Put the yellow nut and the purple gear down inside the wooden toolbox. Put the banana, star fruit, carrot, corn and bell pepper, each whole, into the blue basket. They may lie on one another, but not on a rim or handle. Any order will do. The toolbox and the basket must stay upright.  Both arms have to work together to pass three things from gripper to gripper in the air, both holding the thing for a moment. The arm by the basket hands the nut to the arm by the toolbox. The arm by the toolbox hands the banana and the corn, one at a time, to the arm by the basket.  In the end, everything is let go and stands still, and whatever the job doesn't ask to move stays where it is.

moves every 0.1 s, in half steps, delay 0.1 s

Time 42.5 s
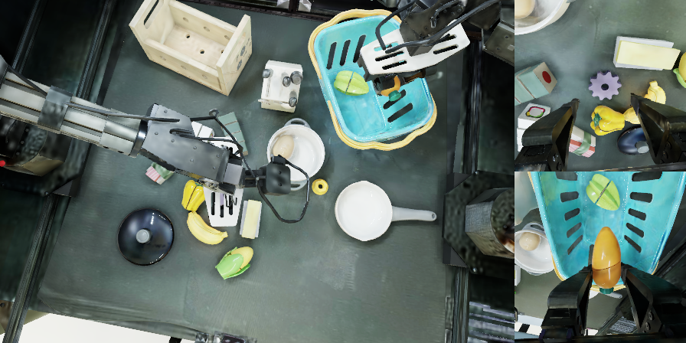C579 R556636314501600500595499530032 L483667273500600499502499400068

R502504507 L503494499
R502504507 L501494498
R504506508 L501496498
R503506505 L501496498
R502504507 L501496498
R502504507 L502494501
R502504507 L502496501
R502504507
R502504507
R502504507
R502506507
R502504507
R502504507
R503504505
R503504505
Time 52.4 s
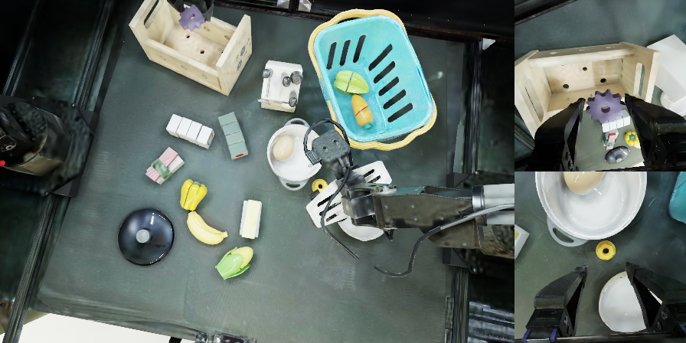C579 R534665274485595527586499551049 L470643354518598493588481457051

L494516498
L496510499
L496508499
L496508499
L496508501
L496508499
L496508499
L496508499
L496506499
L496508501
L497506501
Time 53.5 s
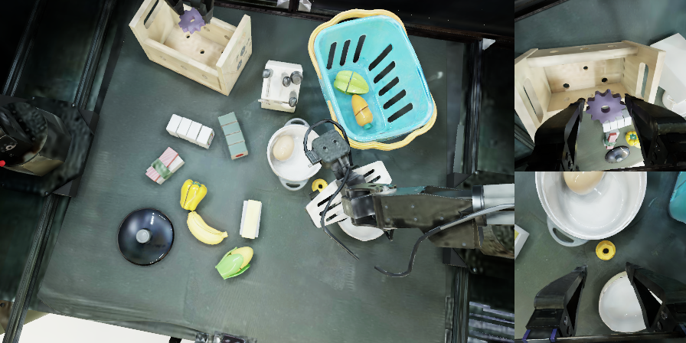C579 R534665274485595527586499551049 L470644354517598492588482457051

L498504499
L497504501
L497504501
hold
L500516500
L502528501
R499508502 L506554500
R501516504 L507576498
R498516506 L508566496
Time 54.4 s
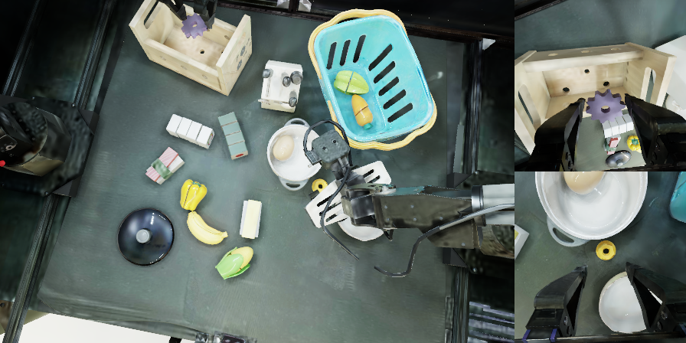C579 R534666274485595527586499552049 L470652354516598493589482458051

R499524510 L504564495
R498526512 L504562495
R500528513 L504560495
R501522515 L504550495
R500518513 L502538494
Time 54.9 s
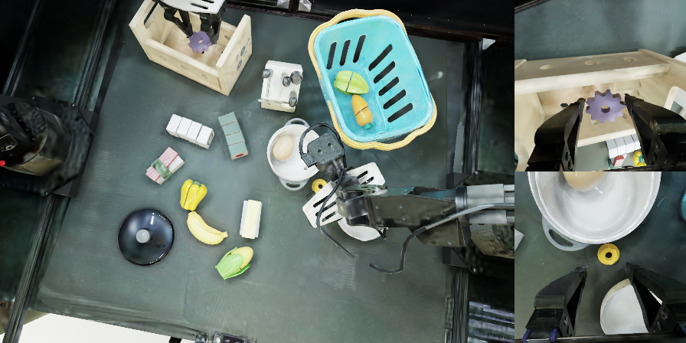C579 R533671274485595527585499552049 L471665355516598493589482459051

R500514513 L501532492
R500514513 L503526492
R502514513 L501524492
R503512511 L503522492
R501510511 L502520494
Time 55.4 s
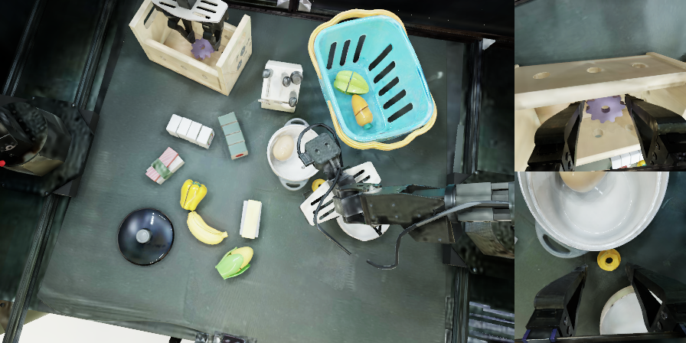C579 R533674275485595527585499552049 L471670355516598493589482459051

R503508509 L500516494
R501508511 L500514494
R503510511 L502514494
R503508511 L500512494
R503504509 L500508494
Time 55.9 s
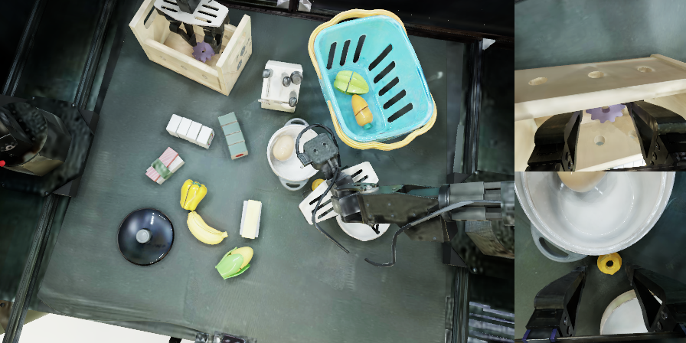C579 R533676276485595527585499552049 L471672355516598493589482459051

R502502507 L500506494
R504502508 L502504494
R502500507 L500504494
R502500507 L500502494
R502500507 L500502494
R502500507 L500502494
R502500507 L502502494
R502500507 L500502494
R503500505 L502502494
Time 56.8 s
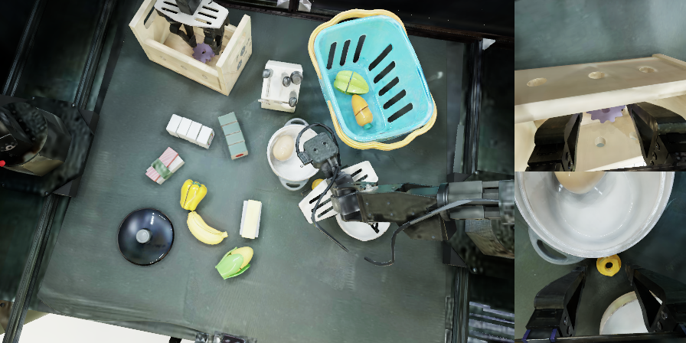C579 R533676276485595527586499552049 L471673354516598493589482459051

L501502496
hold
L501502496
hold
L501502496
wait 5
R500500500500500500460 L498500499500500500517
R498498499500500500460 L498498499500500500517
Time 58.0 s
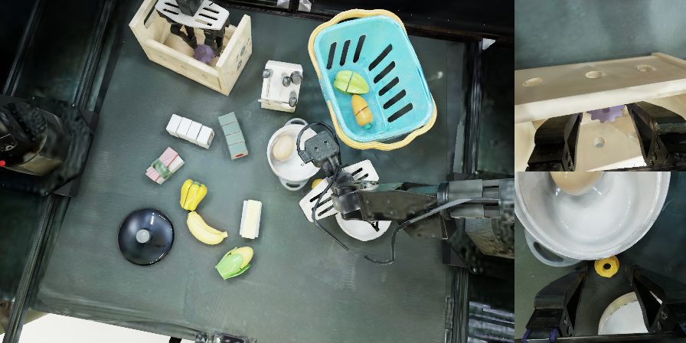C579 R533676277485595527586499552036 L471673354516598492589482458052

R498498499500500500465 L500500500500500500515
R498498499500500500477
R498500499500500500477
R498498499500500500477
hold
R499484496 L500486500
R501470492 L500472500
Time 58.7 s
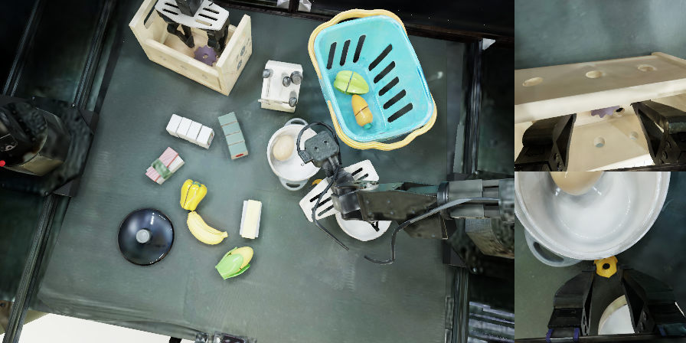C579 R534676277486595527586498551024 L471673354516598492589482458067

R496438486498502506490 L501438503501502496500
R489410482496502511490 L506406506505504491500
R477396480490506524490 L509386505512514483500
R466392481486512535490 L510380501519522475500
R458394488484516543490 L512382489520526471500
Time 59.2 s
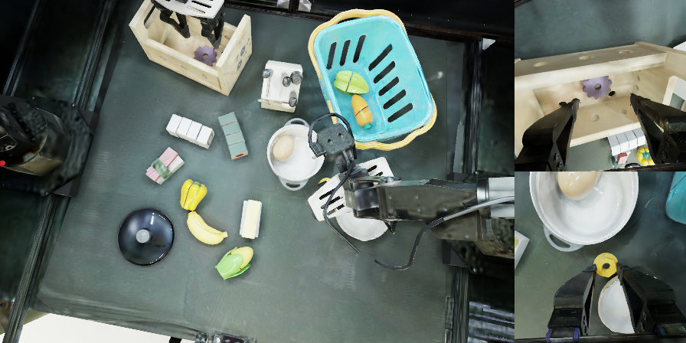C579 R534661274479595523588508546024 L471657353522597495584478450067

R453394495483516545490 L513386475520528471500
R449396502481516544490 L515400454520530471491
R444396503481516544490 L520406439520530471491
R441394506482516547490 L524420426520528471494
R439392505482516547490 L524428420520528471500
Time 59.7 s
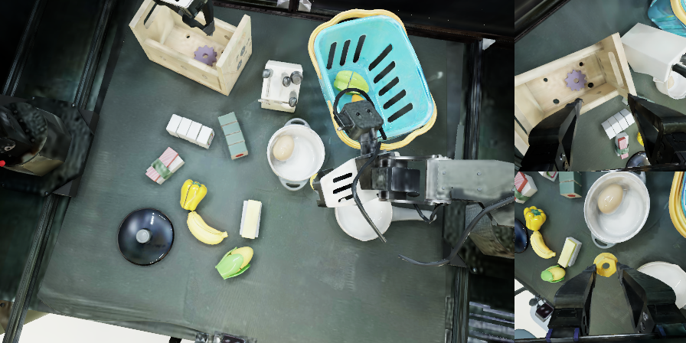C579 R525642274454588515587540530024 L475636343542591502565472429058

R442398504484516543490 L524442421518528472500
R446404505487514540490 L523450425516526476500
R454420504489510534490 L519464443513518481500
R456418505489510534490 L519464443513520481500
R454412506488512536490 L520462439515520480500
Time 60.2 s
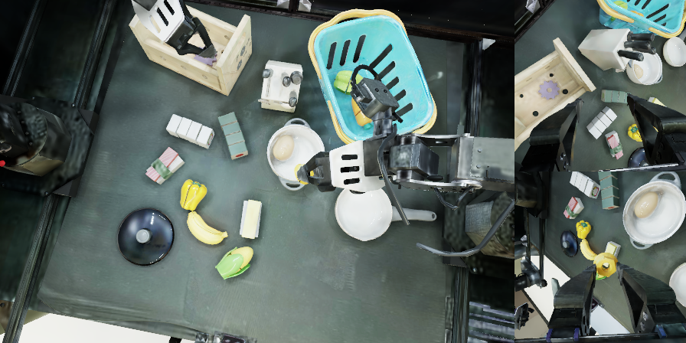C579 R517627275436576512576563515024 L479626327557582503545471416058

R458418505491512533490 L519466443513518481500
R458416505491512533490 L519464441513520479500
R456410505489510534490 L520464439513520479500
R459414503491508533490 L519464447513518481500
R460418506492510531490 L519466441514520482500
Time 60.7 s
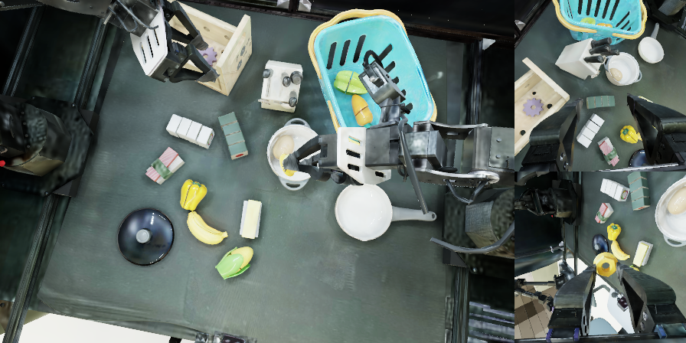C579 R510614276423562512563578502024 L483618313569572500527474407058

R460420506492510531490 L520464439515522480500
R465426503493508527490 L520468446512518483500
R473438499496504524490 L519464441513520481500
R477448499498504518490 L523464438515520480500
R480452496499502516490 L521466444514518482500
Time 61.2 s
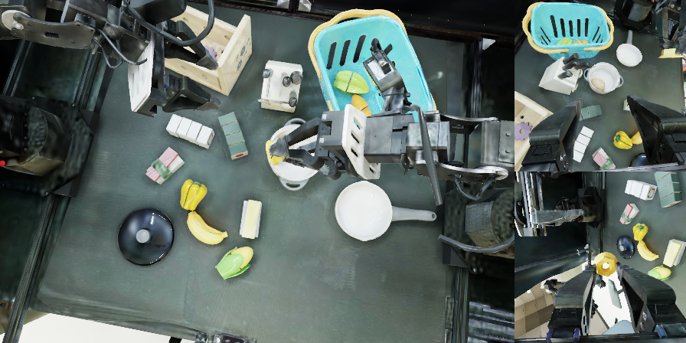C579 R505605277416551515551586491024 L487610300578562496509482402058

R485460495503500511490 L520466439513520481500
R487468494503496509490 L519466441513520481500
R489472490504496508490 L521464444513518481500
R488472492502496507490 L519470449511516485500
R490474492502496507490 L518472459509512486500
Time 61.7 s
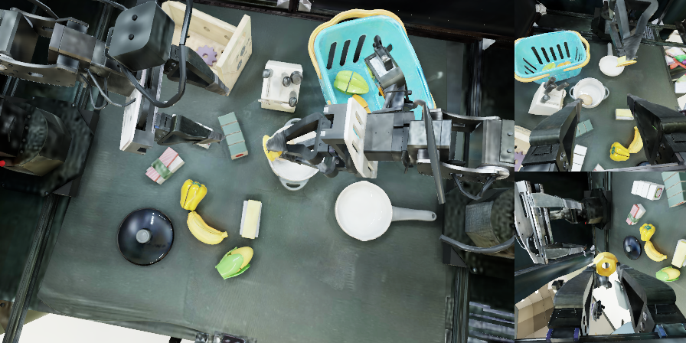C579 R505604278414549516548587490024 L490604287584553489493491401058

R490474492503496505490 L518470470506510487500
R490474492503498505490 L516474476506508489500
R489476494504498506490 L517478480505506491500
R489476494504496506490 L516480484503504492500
R490476492502496507490 L515482486503504492500
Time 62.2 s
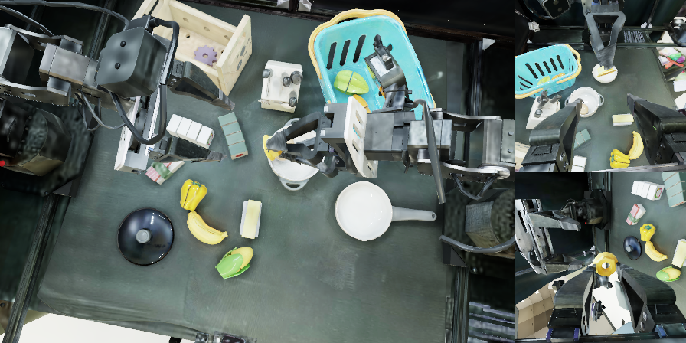C579 R504603278414549516548587490024 L492601282586549486486496401058

R490476492502496507490 L513482485503504492500
R490476492503498505490 L515482486503504492500
R491476495503498505490 L513482485503504492500
R491476495504496506490 L514484490
R490476492504496506490 L512486496
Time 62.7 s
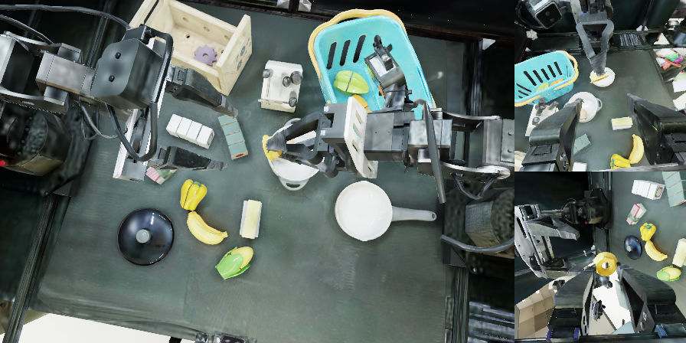C579 R504603278414549515548587490024 L492599279587546484483499402058

R490476492503498505490 L511488497
R490476492503498505490 L511490499
R490476492504496506490 L511490499
R490476491502496507490 L509490499
R490476491503496505490 L509490499
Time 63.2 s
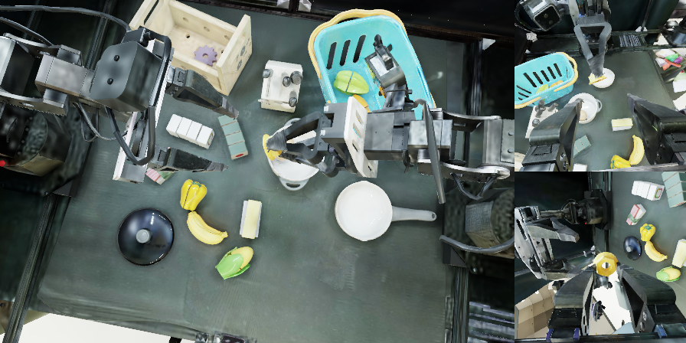C579 R504603278414549516548587490024 L493599279588546484483499402058

R490476492503496505490 L509490499
R490478492504496506490 L509490499
R490474492504496508490 L510490501
R490476492503498505490 L509490499
R492476493503498505490 L509490499
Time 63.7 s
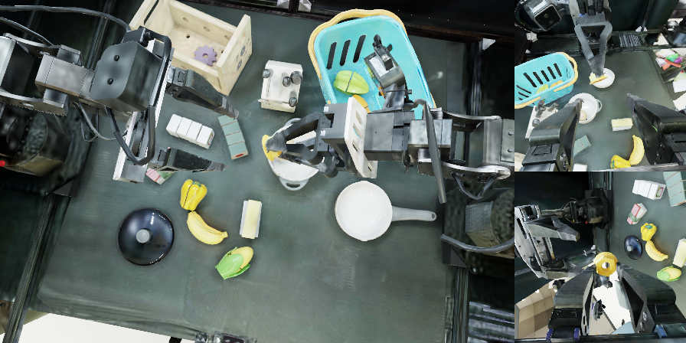C579 R504603278414549516548587490024 L493599279588546484483499402058

R490478492504496506490 L511488499
R490476491504496506490 L509490499
R490478491503496505490 L510490501
R490478491503496505490 L509490499
R490478491503496505490 L509490499
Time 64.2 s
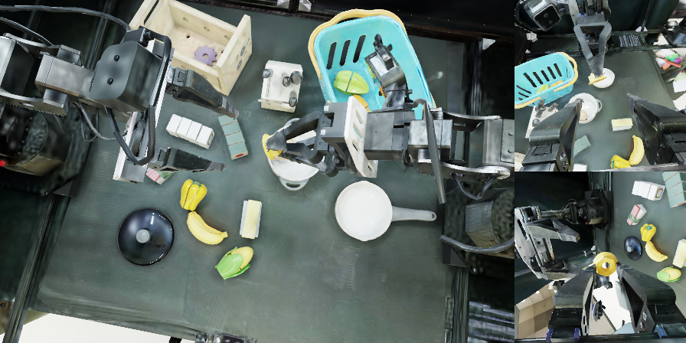C579 R504603278414549516548587490024 L493599279588546484483499402058

R490478491503496505490 L511492499
R490478492503496505490 L509490499
R490478492504496506490 L509490499
R490478492504496506490 L509490499
R492478493503496505490 L509490499
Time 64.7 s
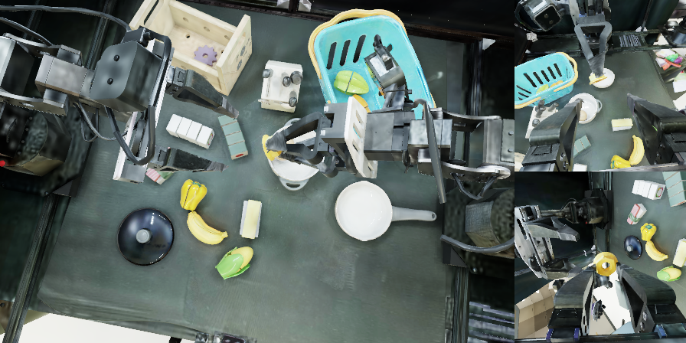C579 R504603278414549516548587490024 L493599279588546484483499402058

R492478493503496505490 L509490499
R492478493503498505490 L509492499
R492478493503498505490 L509492499
R492478493504496506490 L506492500
R490478492503496505490 L506492500
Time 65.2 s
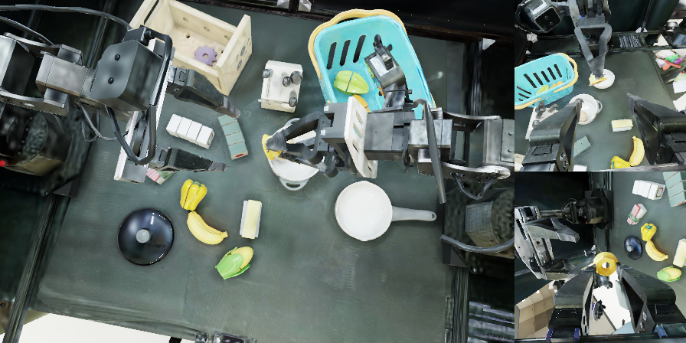C579 R504603278414549515548587490024 L493599279588545484483499402058

R492478493503496505490 L506494500
R492478493503498505490 L506494500
R492478493503498505490 L506494500
R492478493504498506490 L506492500
R490478492503496505490 L506492500
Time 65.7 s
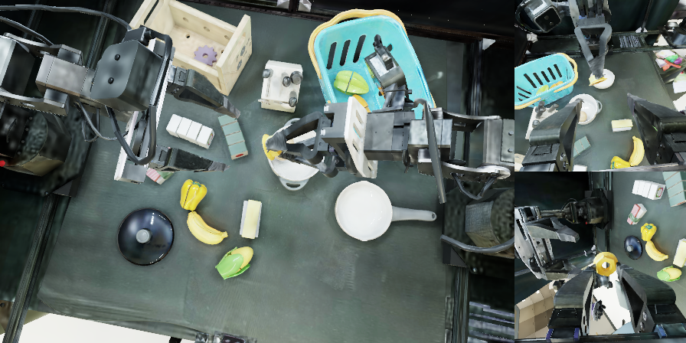C579 R504603278414549516548587490024 L493599279588545484483499402058

R490478492503496505490 L506492500
R490478491503496505490 L506494500
R492478493503496505490 L506492500
R492478493504496506490 L506492500
R492478493503496505490 L506494500
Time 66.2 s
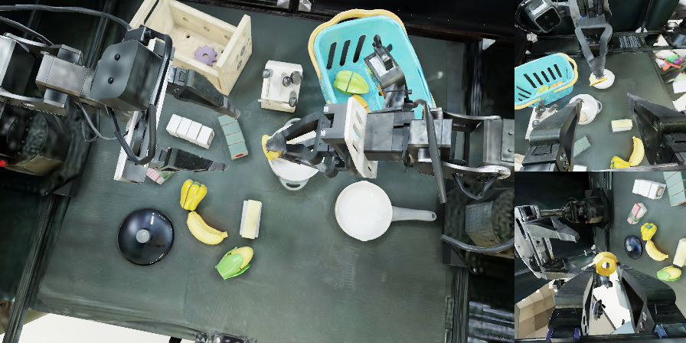C579 R504603278414549515548587490024 L493599279588545484483499402058

R492478493503498505490 L506494500
R491478495503498505490 L506494500
R492478493504498506490 L506494500
R492478493504496506490 L506494500
R490476492504496506490 L506494500
